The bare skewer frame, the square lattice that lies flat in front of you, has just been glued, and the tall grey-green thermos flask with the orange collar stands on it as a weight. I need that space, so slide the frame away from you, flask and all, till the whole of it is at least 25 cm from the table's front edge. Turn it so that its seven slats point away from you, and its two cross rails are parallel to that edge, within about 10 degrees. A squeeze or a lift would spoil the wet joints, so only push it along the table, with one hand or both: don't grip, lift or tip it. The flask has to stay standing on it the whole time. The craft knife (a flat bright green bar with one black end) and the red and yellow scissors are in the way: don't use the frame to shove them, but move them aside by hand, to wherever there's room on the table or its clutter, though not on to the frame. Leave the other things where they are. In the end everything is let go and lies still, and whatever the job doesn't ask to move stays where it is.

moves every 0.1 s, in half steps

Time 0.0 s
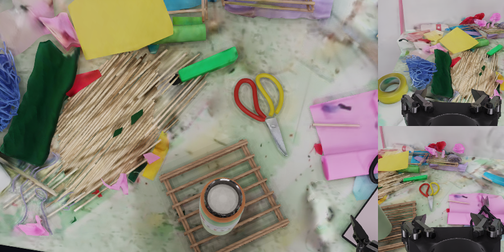C570 R578717291483563576598501521090e588647143 L412715292525559577595501469090e408671151

R481504533490494494470 L538514532498510502469
R463506564481488489470 L573530565494518504469
R446488587485480489480 L592532578494522504479
R448490582485482489495e639510652 L592532576496522504495e405534612
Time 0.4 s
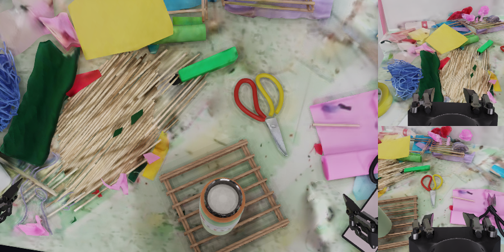C570 R572719302483573566597499526061e606655161 L425721304532562571591502458060e394679168

R452494584487484489500e655446685 L590532576496522504500e366488636
R447506576483480487500 L589538574492524504500
R453516570483482487500 L587540572492524506500
R457518572485486489500e572372723 L585538574492522506500e424476680
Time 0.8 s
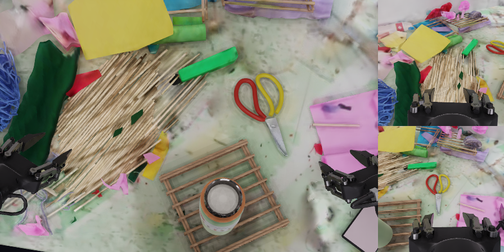C570 R564721314482581556594498533061e628646194 L441726318540565564584502445060e373677195

R463526570488492491500e539316742 L585538574492522506500e448476681
R469538563489492486500 L580540576494524508500
R474550555491496486500 L582540578494522508500
R470560549492498490500 L582536580494520506500e521490657
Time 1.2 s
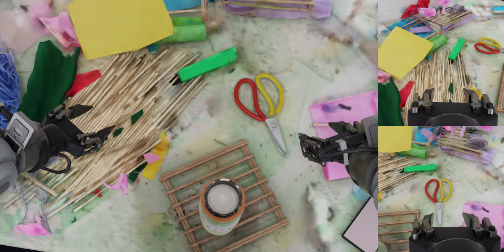C570 R556728330485585551594497533061e628614241 L461734335548571552572502431060e369675234

R464566546490500494500 L584536580494522506500
R464564548492504496500 L582538580494522506500
R462562550494504498500 L580536580494520506500
R462562548494504498500 L578536581494520508500e573494619
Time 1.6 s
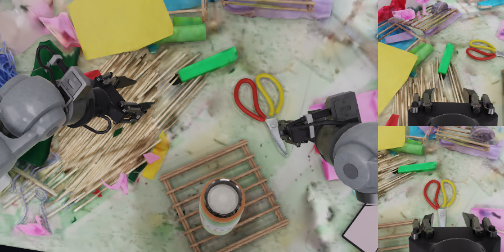C570 R550739341488587547596498529061e617612265 L479741350553574540559501420060e381675261

R466556548 L578538583494520508500
R466552546496502498500 L576538585494520506500
R472546537 L570540579494516506500
R471538533498502500500e468532540 L561540575496512506500
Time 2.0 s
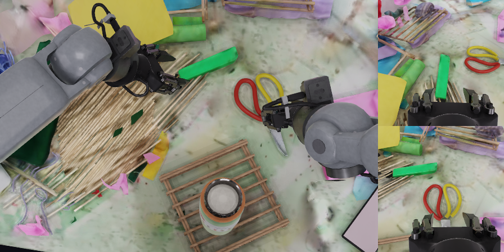C570 R545749350490588546596497526061e608617277 L497748366556577529547500412060e400673281

R479530523 L547534558496508504500e583474564
R485524517 L532530547496506504500e568474549
R490516510 L514524533
R492510506 L507516520
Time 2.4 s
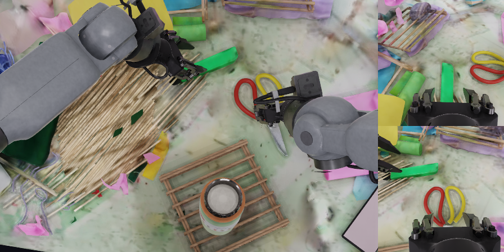C570 R543752353490589545597497526061e605621281 L504752373556579526543499410060e413670290

R494506502 L498510508
R496502500
hold
hold
R495526512 L518522507500498500500
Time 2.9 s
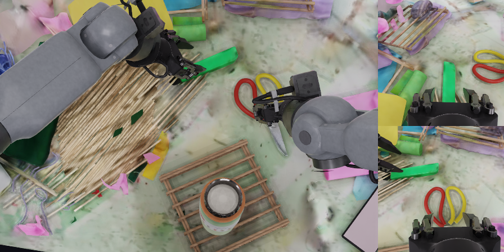C570 R542753354490589545597498526061e604621281 L504754374555579526543499410060e414670291

R491550526 L533544515
R491560526 L535554514
R489554523 L523552517500496502500
R493542518 L513540515
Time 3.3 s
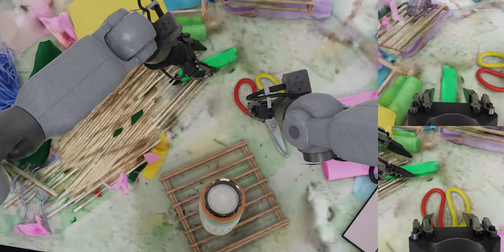C570 R541763360490588545597498526061e598628286 L512763378555579527544500410060e426673292

R495532514 L510532508
R496520508 L504522506
R496512504 L500514504
R496506502500498500460 L498508502498500500460
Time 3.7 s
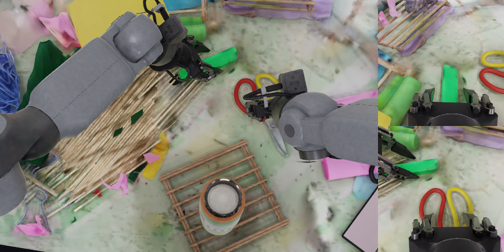C570 R540767361490589545597498526061e596631288 L513766379555579527545500411060e431673293

R498502500500498500460 L498504500498500500460
R500502500500500500460 L498500500500500500460
R502502500500500500462 L500500500500500500469
R502502500500500500462 L500500500500500500469
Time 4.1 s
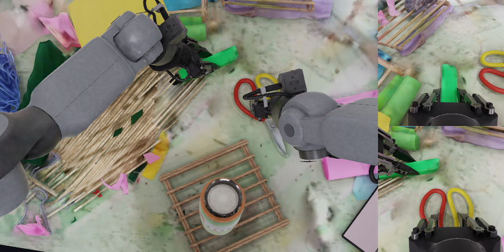C570 R540767361489588545596498527039e596631288 L513766379555579527544499410032e433673293

R502502498500500500462 L498502500500498500469
R506482500 L514500507
R508462502 L531498515
R523452513500504500490 L535488516
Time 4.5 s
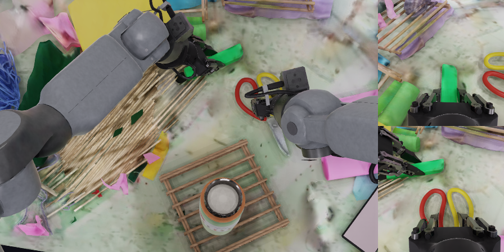C570 R541763361489589545596498527039e598628287 L517766380555579527545499411032e436672293

R533456519500506500490 L527480519
R539466520502506500490 L502456510
R539474518502506500490 L488436497
R533486513 L482436493
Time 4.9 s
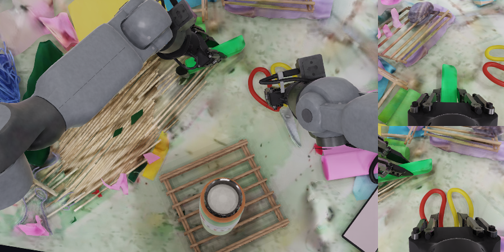C570 R547758364491589545597498523039e601625284 L516758382554580527546499411032e433670295

R525490511500504500490e515500487 L487448489
R514492507e512504491 L498472490e468484503
R506494506 L502488498e488486507
hold
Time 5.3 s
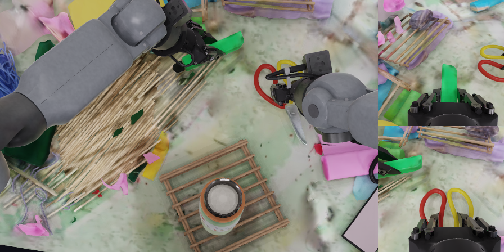C570 R550757365492589545598498522039e603625283 L515753380555579527545499411032e427668295

hold
hold
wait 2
R537500514500506500490 L459498486
R573502529500512500490 L418498468
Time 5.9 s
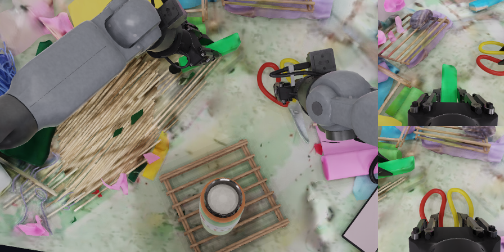C570 R551757366492589545598498521039e603625283 L513752379555579527545499411032e423668295

R596504538502516500490 L396504459
R598506536500516500490 L414500454
R596508532498516498490 L420496454
R596506534500516498490 L414498456
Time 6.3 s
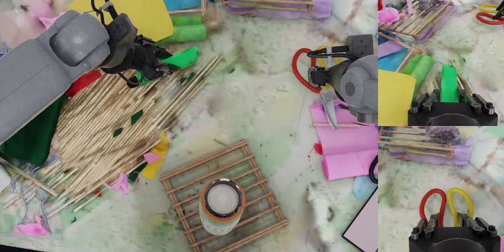C570 R572757375498589546600498509039e606626280 L489753370554579528546500411032e400667286

R585510530500514500490 L414502456
R583516528500512500490 L418502456
R565524521500508500490 L432512463
R551530516500506498490 L447524470
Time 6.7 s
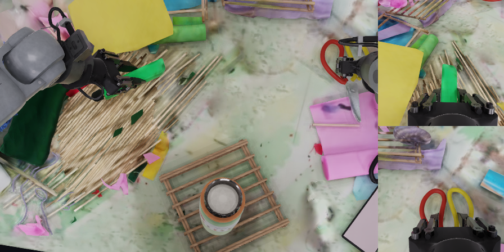C570 R588760380501588547600498502039e606629280 L472754363555579528546500411032e387665278

R526532507 L471532477
R510530504e494526504 L481534485
R500522500e498522500 L492524492
R496516498 L496518496
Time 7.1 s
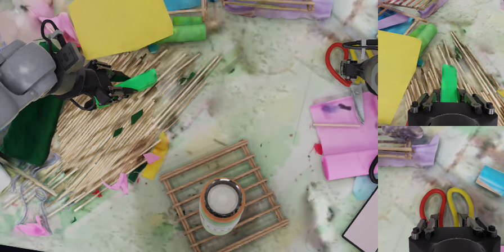C570 R590765381502589546600497501039e605633280 L469759361555579527545499411032e386666276

R496508500500500502522 L500508498500502500527
R496502500500500502522 L504504498500502500527e502494506
R496498502500500500519 L504504498500500500524
R496500500500500500506 L500502500500500502507
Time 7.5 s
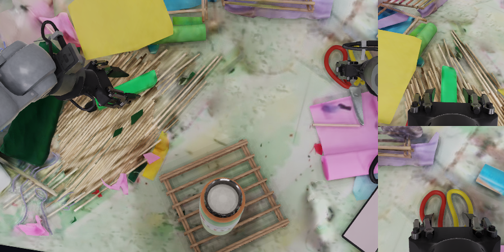C570 R591766381502589546600497501059e605634280 L469760361555579527545500411058e386666276

R496500500
R496500500
R496500500
hold
R497478488 L488480493
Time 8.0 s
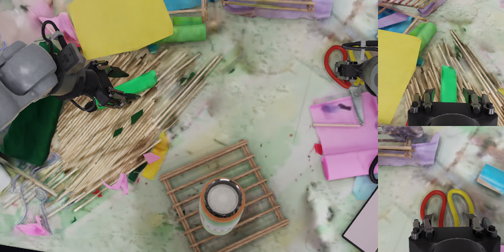C570 R590765380502589546600498501059e606633280 L469760361555579527545500411058e385665276

R499456476 L475462485
R507448472 L465454486
R511452473 L471456485
R509464478 L481466489
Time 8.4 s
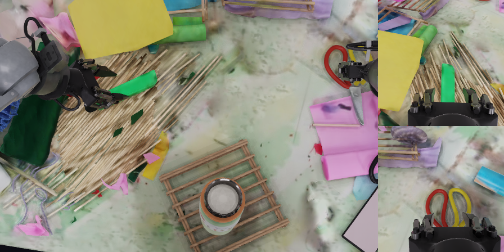C570 R589756375501589546600498501059e611627275 L463752358554579527545500411058e379661272

R507474486 L486476493
R508488492 L494488494
R508496496 L496496498
R508502496
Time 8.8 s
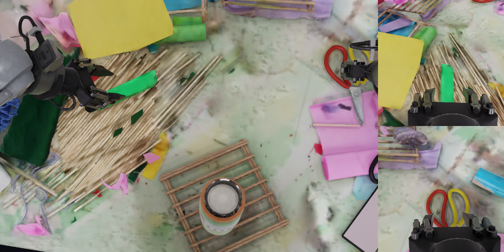C570 R589754374501588547600498501059e613625273 L462749357555579527545500410058e377660271

R506502496 L496500502
R506502496 L496500502
R506502498
R504500498
R504500500
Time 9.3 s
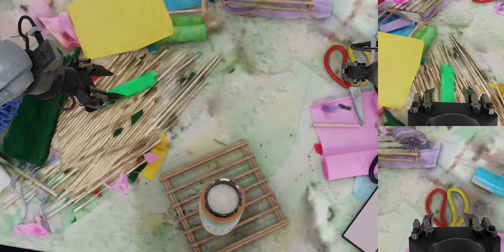C570 R590754374502589546600498501059e613625273 L462749357555579527545500411058e377660271

hold
hold
hold
hold
R480494455498496500460 L516502461498498500460
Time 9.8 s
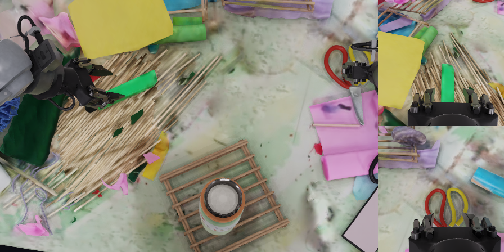C570 R590754373502589546600497501054e614625272 L462749356554579528546500411052e377660270

R458488410496492500460 L532502420496496502460
R445492388494488502460 L547506398492498502460
R447492392492486504471 L550502402492498502473
R449498390490484504483 L544504406492496504486
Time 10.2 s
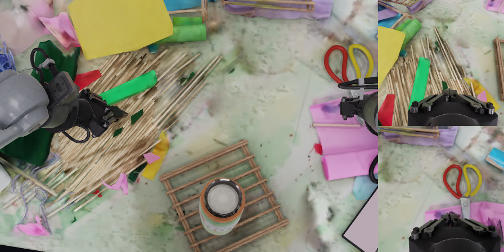C570 R580753352497591542599498511002e620622262 L468750339550582526550497413000e373661265

R451500392490482502500 L546506402490494504500
R449504388490482502500 L547506400488492507500
R449502390490482502500 L546506402488492507500e499458532
R447504388488480503500 L540506402490496508500
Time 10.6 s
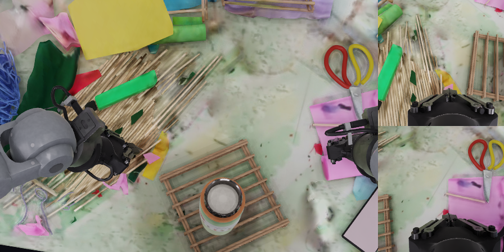C570 R569754329491594534597500525000e625621253 L476752320544587523557493418000e373658266

R447502390488480503500 L540508402488496509500
R447502390490480502500e518510457 L546508402488496507500
R449502390490480502500e516512461 L542508410492496504500
R449508394490484502500 L538512412492496504500
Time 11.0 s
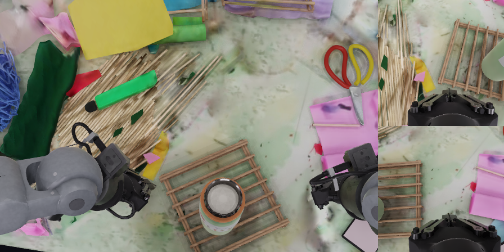C570 R559754308486596525592503539000e628622247 L484753302538590519562490422000e376659269

R453510400490486502500 L536514416492496502500e523514519
R456514408492490502500 L533514428e521504523
R462518416494494502500 L523518441498502502500
R469520431 L520516453
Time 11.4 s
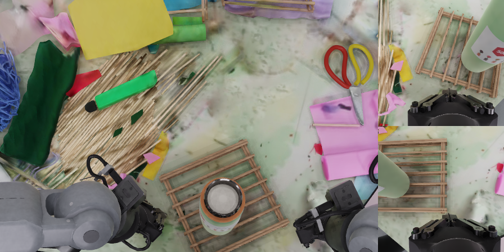C570 R551757291483596521589506544000e628623245 L489756290537591518564489424000e379661272

R477520445 L518512459
R484516461 L513510471e515486527
R487512471 L511506479e518474535
R491506486 L502502492
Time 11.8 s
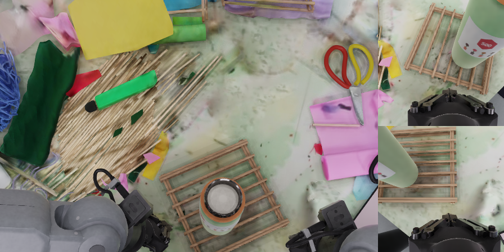C570 R549760285483596520589506544000e628625247 L491758285537591517563488424000e382660276

R496502492 L500502494
R498500496 L502500496
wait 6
R496522508 L508522504
R493546514 L514546507
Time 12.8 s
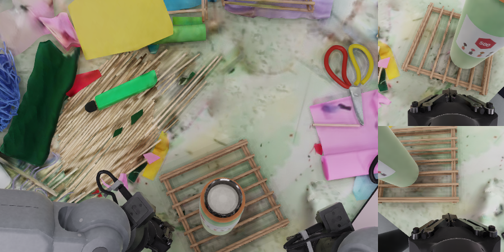C570 R548763285483596520590507544000e627626250 L493761285538591517563489423000e384660277

R491544516 L514546507
R489530515 L512532507e531496531
R489514517 L512516507e528484533
R491504514 L506506508
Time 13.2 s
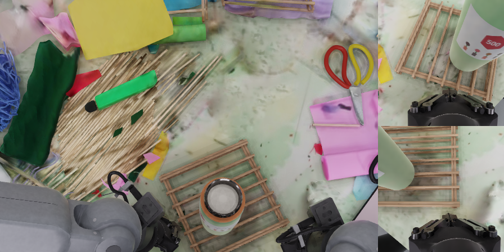C570 R547768288483597519589507544000e623628258 L496766286537591517563488423000e389661282

R499500514 L508502506
R505500518 L514502505
R517500525502496500500 L519500511502502500500e525488525
R524498533 L525500511e531486531
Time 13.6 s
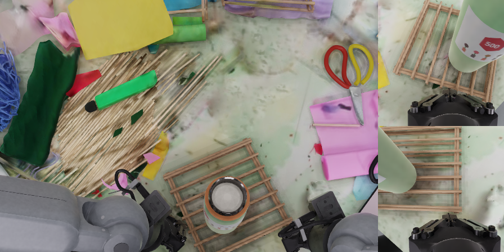C570 R547768290482597519588507546000e623628258 L498766287537591517562489423000e392661284

R534498542502496500500 L529500515
R536498550502492502500 L531502517504500500500
R537498560502490500500 L531500521504496500500
R535498562502490500500 L531500519504494500500
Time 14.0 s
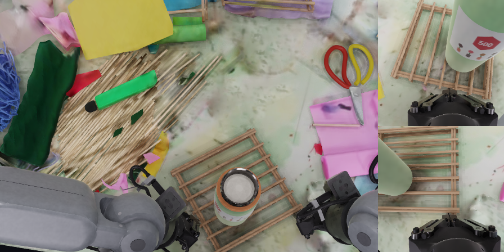C570 R554768299480596517585509552000e624625257 L505766290537591519563491423000e399661288

R527496567502488502500 L531498521504494500500e535502518
R525496567502486500500 L529500519502492500500e535500518
R521496569502486500500 L525500523504492502500
R515496569502486500500 L523500523504492500500
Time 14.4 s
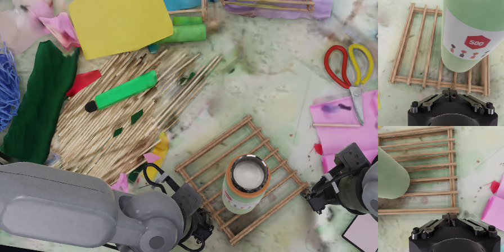C570 R558768309477596515580510559000e622623260 L510766293535591523567493426000e405662291

R511496572504484500500 L525500521502492500500
R507496570502484502500e479500533 L521502521502490500500
R505496572502484502500 L523500523504490500500
R503498570502484500500 L521500523504490500500
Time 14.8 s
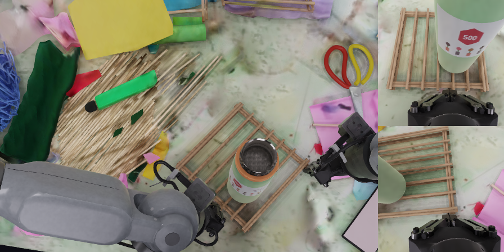C570 R560768323474596512572511569000e617623267 L516766298534590528572495430000e411665292

R501498568502484500500 L523500525504490500500
R499498568502484502500 L521500527504490502500
R499498566500484502500 L523500529504492502500
R499498566500486500500 L525500531504492500500
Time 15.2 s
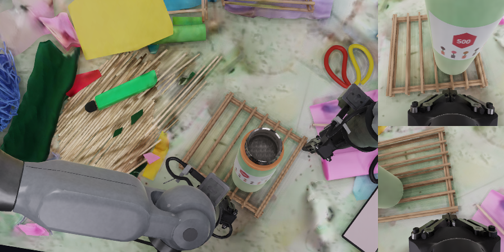C570 R560768335471595509563512576000e611624275 L520766303531589532576497435000e416667293

R492498554500488500500 L526500533504492500500
R488500539500488502500 L526500535504494502500e526520497
R489500527500490502500 L526500537504498502500e526518497
R495500522500492502500 L528502537504500502500
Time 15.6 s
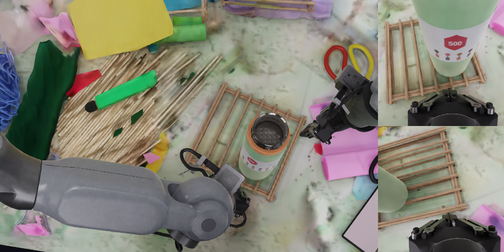C570 R559768341470595507558513580000e606625280 L525766308529589535577500436000e421670293

R497498518 L526500539504502502500
R501498516498498502500 L526498541506504502500
R503498514 L524498543506506502500
R505498516 L524500541506508502500
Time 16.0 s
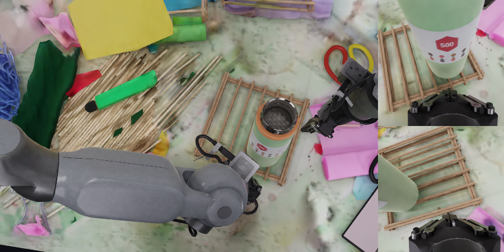C570 R560768344468595505556515582000e604626282 L532766316530588537574503433000e428669295

R505498512498500502500 L520502541506508504500
R502498510 L518502535504506504500
R502498510 L513500527
R500498506500502502500 L507500524504504502500
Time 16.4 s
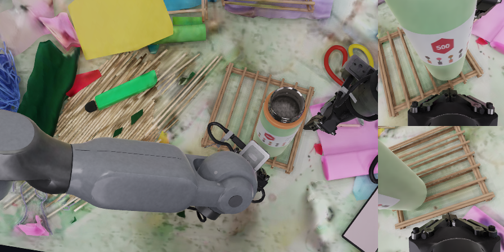C570 R562768345468595504556516581000e603627283 L535767321530587538571507430000e432667296

R500498506 L507500522
R500498506 L507500520502504502500
R500498506 L505500516
R500498506500500502500 L505500514
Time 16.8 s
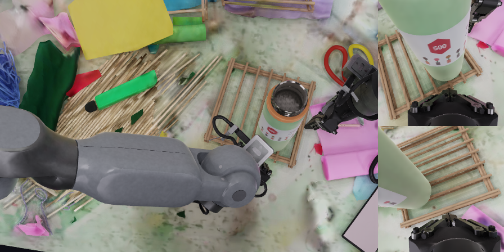C570 R562768345467594504556516581000e603628283 L536767324530587539569508428000e434666297

R500498506 L505500514502502500500
R500498506500502502500 L505500514
R498498506 L503500514502502502500
R498498504 L502500510
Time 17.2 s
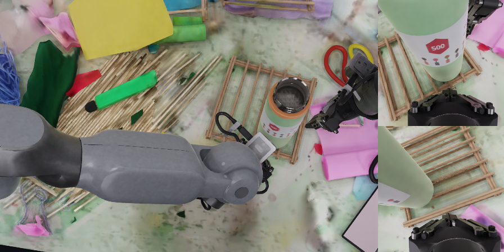C570 R563768346466594504557517581000e603628283 L537767326530587539568509427000e435666297

R498496504 L500500506
R496496502 L498500504
R496496502
R498498502
R498498504
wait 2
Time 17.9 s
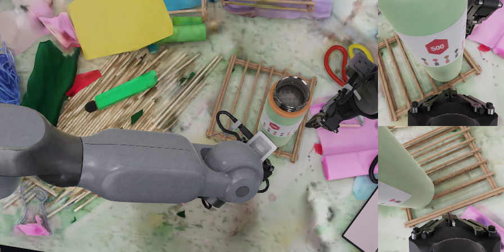C570 R562768346466594504557517581000e603628282 L538767327530587539568510427000e436666297

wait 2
R498500500 L504500502
R496500500 L508500502
R494500500 L510500502
R494500500 L512500499
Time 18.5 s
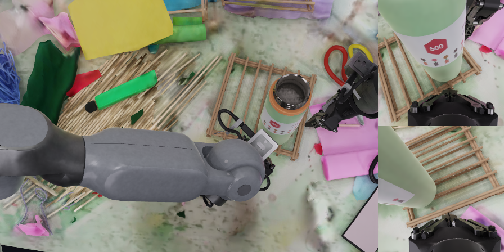C570 R562768346466594504557517580000e603628283 L538767328530587540568510427000e436666297

R494500500 L510498498
R494500498 L508498496
R496500498 L508498494
R496500498 L508500494
R496500498 L508498494
R496500498 L506498494
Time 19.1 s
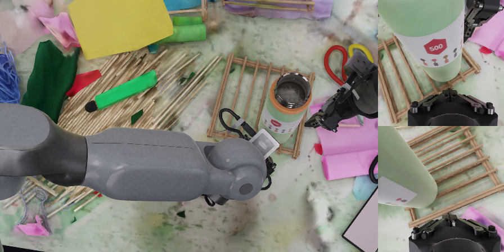C570 R562768346466594504557517580000e603628283 L538767328530587540568510427000e437666297

R496500498 L506500496
L504500496
hold
hold
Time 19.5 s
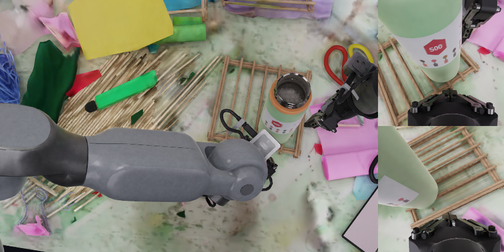C570 R562768346466594504557517581000e603628283 L539767327530587540568510427000e437666297

hold
hold
R514476497 L491484482
R528454495 L482470465
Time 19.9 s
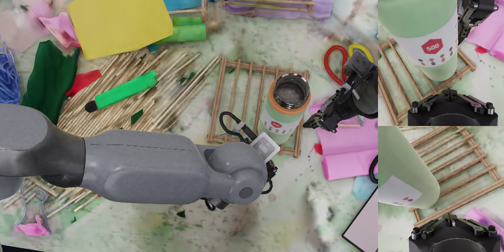C570 R561765345465594503556518581000e604626282 L538765325530587539568509427000e436665297

R550436498500502498540 L482446457500500500540
R564430497500502498540 L482432459500500500540
R562428497502502498540 L490422462502502500540
R560430497502504498540 L488424466502502500540
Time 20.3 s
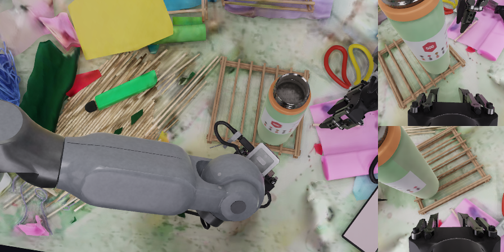C570 R569753344466594503556518581040e609618276 L536753317530587539568509427041e430662298

R544448498500502500540 L493442476500502500540
R536466500500502498536 L493462488500500500536
R524488499500502498521 L492482498502498502520e498478508
R516498499500502498509 L492496502502500502508e500482508
